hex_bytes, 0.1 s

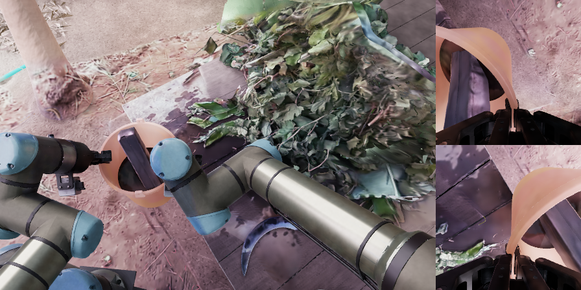R -86 773 363, -7 90 43, -100 -8 1, 5. L -289 768 355, 20 90 39, -97 23 -3, 4. Camera 949, 3 88 47, 100 -3 0

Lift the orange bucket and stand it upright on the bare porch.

7E576E80B81B7FF802FF27FA77382B7F17FA7FEFFF
